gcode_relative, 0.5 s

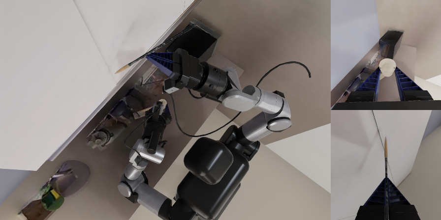R 379 -78 914, 76 48 45, -61 76 22, 6. L 387 -130 366, 39 -82 -42, -90 -43 -1, 39. Camera 160 129 1451, 17 -22 -96, -78 -63 0

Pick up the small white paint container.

T1 G91 G1 X20.7 Y-6.8 Z-124.4 A31.7 B26.4 C18.1 S0.0
T2 G91 G1 X-21.3 Y66.6 Z-89.3 A-0.1 B0.4 C0.5 S32.1
